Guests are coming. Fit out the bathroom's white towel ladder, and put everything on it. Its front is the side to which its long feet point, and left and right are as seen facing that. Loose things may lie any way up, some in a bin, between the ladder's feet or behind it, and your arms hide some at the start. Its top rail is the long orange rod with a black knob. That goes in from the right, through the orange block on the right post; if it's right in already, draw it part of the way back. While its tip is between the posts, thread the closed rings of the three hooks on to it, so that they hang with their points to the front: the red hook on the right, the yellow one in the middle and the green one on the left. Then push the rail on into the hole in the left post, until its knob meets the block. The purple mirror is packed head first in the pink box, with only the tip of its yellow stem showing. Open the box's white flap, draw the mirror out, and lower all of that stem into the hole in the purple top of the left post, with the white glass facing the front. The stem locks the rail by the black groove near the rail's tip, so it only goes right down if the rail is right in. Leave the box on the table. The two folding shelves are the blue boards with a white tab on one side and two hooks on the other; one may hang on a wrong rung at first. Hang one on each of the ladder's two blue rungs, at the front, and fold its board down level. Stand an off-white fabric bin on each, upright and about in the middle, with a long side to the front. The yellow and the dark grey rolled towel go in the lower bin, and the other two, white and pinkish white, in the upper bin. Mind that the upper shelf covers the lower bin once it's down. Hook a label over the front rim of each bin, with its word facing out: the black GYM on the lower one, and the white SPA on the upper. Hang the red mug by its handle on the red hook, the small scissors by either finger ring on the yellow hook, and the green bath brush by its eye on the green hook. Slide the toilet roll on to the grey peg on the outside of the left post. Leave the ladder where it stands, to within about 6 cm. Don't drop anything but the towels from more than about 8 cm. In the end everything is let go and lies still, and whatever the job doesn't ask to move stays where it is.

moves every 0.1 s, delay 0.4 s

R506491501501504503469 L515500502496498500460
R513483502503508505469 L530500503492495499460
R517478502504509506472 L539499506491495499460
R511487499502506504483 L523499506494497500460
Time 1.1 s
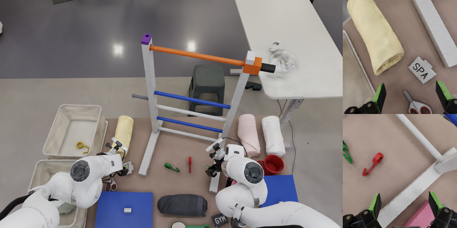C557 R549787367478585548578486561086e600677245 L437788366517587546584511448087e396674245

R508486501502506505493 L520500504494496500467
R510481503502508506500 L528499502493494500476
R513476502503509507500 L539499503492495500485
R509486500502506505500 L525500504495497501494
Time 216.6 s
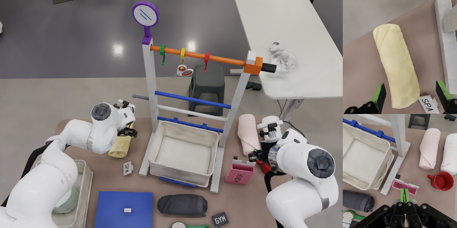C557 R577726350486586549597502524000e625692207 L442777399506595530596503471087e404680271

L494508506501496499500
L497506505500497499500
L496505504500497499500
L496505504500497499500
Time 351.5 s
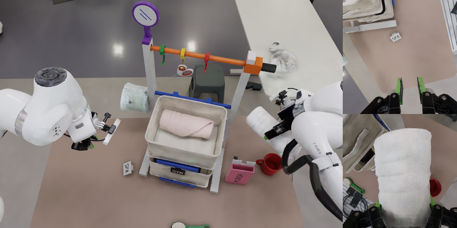C557 R591720366470594516580516558071e615678238 L432703348502600503475504403030e383675246

R471483500499493501490e488496514
R480487499499495500490e490497510
R480490501500495500490
R474492503500494501490
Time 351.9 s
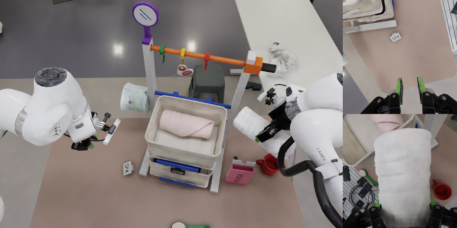C557 R576707358466593511569517570071e615679238 L432703348502600503475504403030e383675246

R464490503499493501490
R477492503499495500490
R479494503499495501490
R473495503499494501490
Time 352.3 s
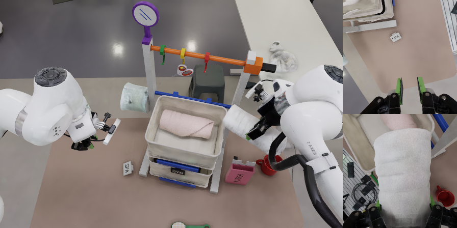C557 R566703358464593508563518576071e611678243 L432703348502600503475504403030e383675246

R464496506499493501490
R476497506500495500490
R480496504500495501490
R474496503499493501490
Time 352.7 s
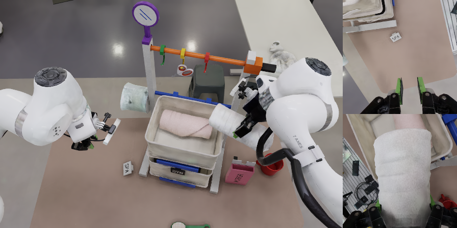C557 R554700359463593503555519581071e607677249 L432703348502600503475504403030e383675246

R463499507498493501490
R476500507499496500490
R480497505500495501490
R475497503500493501490
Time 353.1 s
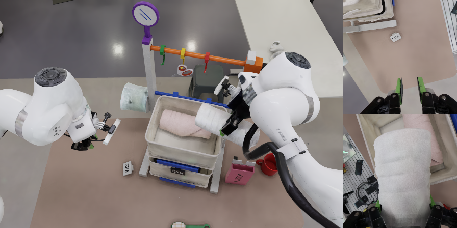C557 R542700361462593499547520586071e602677255 L432703348502600503475504403030e383675246

R463501507499493501490
R475502507499495500490
R480499505499495501490
R475499504499494502490
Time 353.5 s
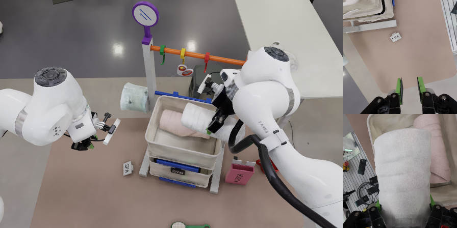C557 R531700363462592494539522589071e596678263 L432703348502600503475504403030e383675246

R464504507499493502490
R476503506500495501490
R489511501
R494522496500498501490
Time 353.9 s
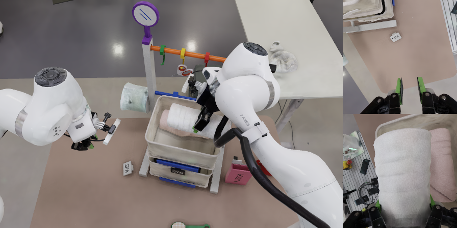C557 R519702365461592489530524592071e589681271 L432703348502600503475504403030e383675246

R493522497
R496520499
R501516497
R501521496
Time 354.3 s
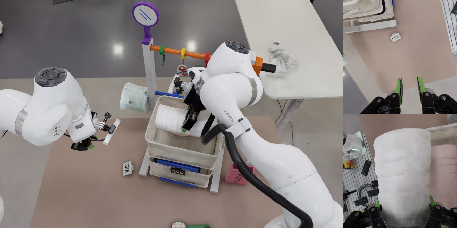C557 R509707367461591486524525594071e585683276 L432703348502600503475504403030e383675246

R500512498
R500507498
R500508498
R500511498
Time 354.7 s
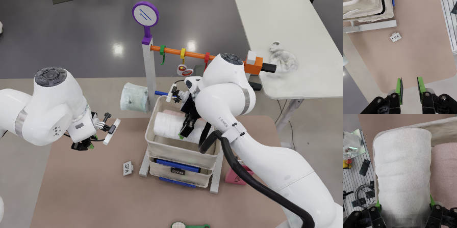C557 R508716366461591485523525594071e586682273 L432703348502600503475504403030e383675246

R500508499
R501504498
R500505499
R500506499
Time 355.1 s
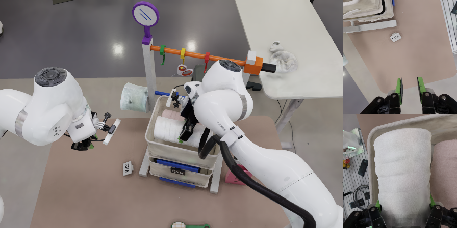C557 R508722365461591485523525594071e587681271 L432703348502600503475504403030e383675246

R500506499
R501503499
hold
R500498500
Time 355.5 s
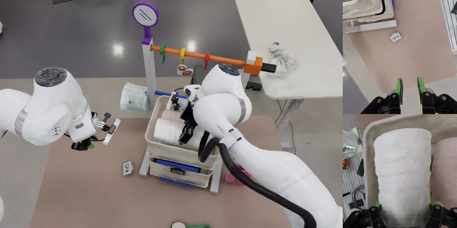C557 R508725365461591485523525594071e588681270 L432703348502600503475504403030e383675246

R500498500
R500498500
hold
hold
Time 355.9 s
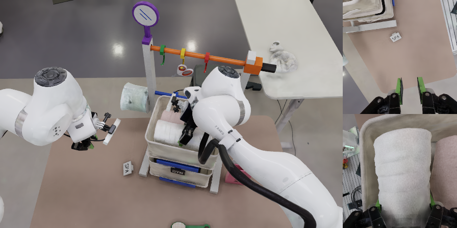C557 R508726365461591485523525594070e588680269 L432703348502600503475504403030e383675246

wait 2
R500499500500500500514
R500499500500500500513
R500500500500500500513
R501500500500500500508
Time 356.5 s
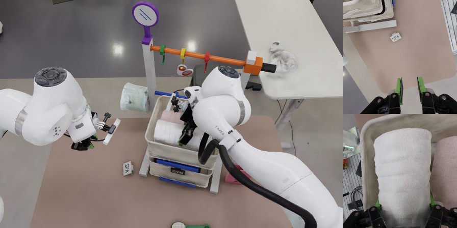C557 R508726365461591486523525594070e589680269 L432703348502600503475504403030e383675246

hold
hold
hold
hold
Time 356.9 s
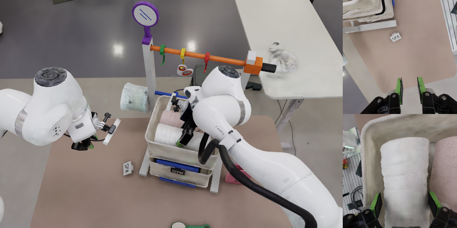C557 R508726365460591486523525594084e589680269 L432703348502600503475504403030e383675246

hold
hold
hold
R507485502
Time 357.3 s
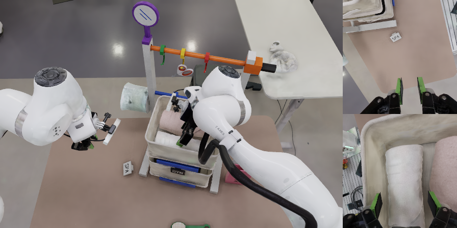C557 R508726365460591486523525594084e589680269 L432703348502600503475504403030e383675246

R513469504
R517459505
R515463506
R513466507
R515464507
R523477500500506499460
R530493494500511497460
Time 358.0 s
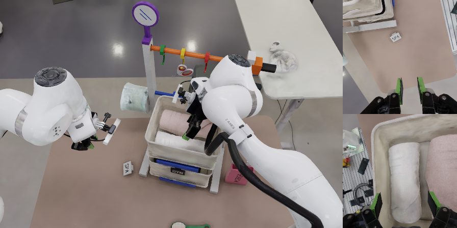C557 R513713366460591487523524594084e589681270 L432703348502600503475504403030e383675246

R527503490500510497460
R526505490501510498465
R527509493501512498476
R529511491501512498486
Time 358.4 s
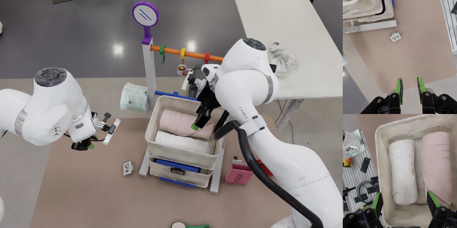C557 R522702367461591488529524593076e589682273 L432703348502600503475504403030e383675246

R530510491501511498500
R530512494502512498500
R530513494502512498500
R530514493502512498500
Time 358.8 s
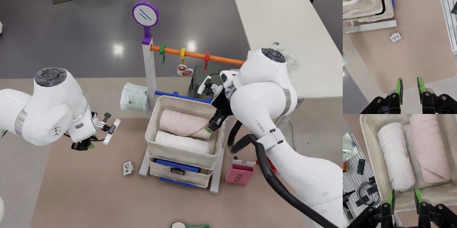C557 R535704364463593495545522587037e598678261 L432703348502600503475504403030e383675246

R529515496501512498500
R529517497501512498500
R528518497502512498500
R528520497502512498500
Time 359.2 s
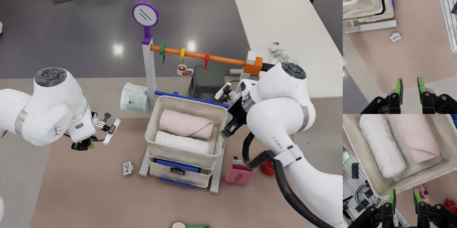C557 R548709361466594503560519578035e607677249 L432703348502600503475504403030e383675246

R527521498502512498500
R526522500502512498500
R525522501502512498500
R526524501501512498500
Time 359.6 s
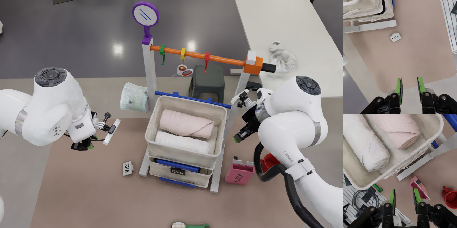C557 R561716359470595510574516566035e612678240 L432703348502600503475504403030e383675246

R515513501501507499500
R514513501501507499500
R520518502501510498500
R528526502502512498500
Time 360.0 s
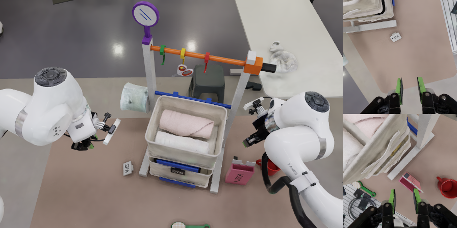C557 R573725359475595516585513552035e615679233 L432703348502600503475504403030e383675246

R515515501502507499500
R514514500501507498500
R520518502501510498500
R527526502502512498500
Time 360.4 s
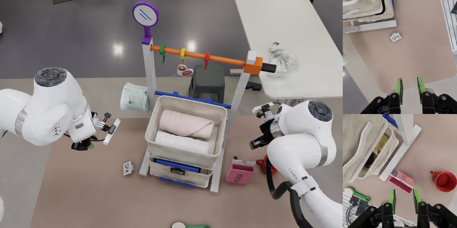C557 R582733360480596520591511540035e615680229 L432703348502600503475504403030e383675246

R516515500502507499500
R515514499501507498500
R520518501501510498500
R527527501502512498500
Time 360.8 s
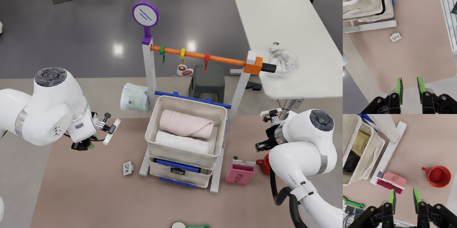C557 R590741360485596524596508528035e614681226 L432703348502600503475504403030e383675246

R515516500502507499500
R515513499502507499500
R521517499501510498500
R528526499502511498500
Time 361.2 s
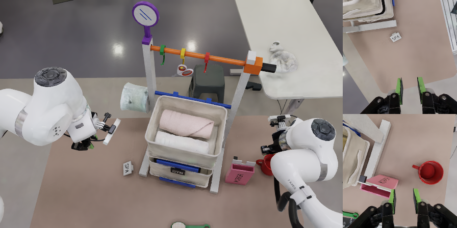C557 R598749360490596527599506515035e613681223 L432703348502600503475504403030e383675246

R515516500502507499500
R515514500502507499500e491499500
R521518498501510498500
R527524498502511497500
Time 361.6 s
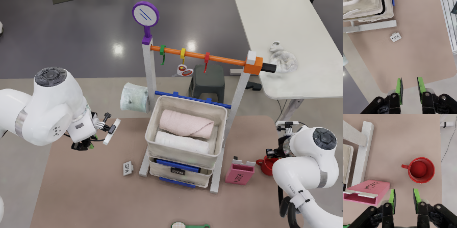C557 R607757359496596529600504502035e611682221 L432703348502600503475504403030e383675246

R516516500502507498500
R512510500501506499500
R513510499501506500500
R514512500501505499500
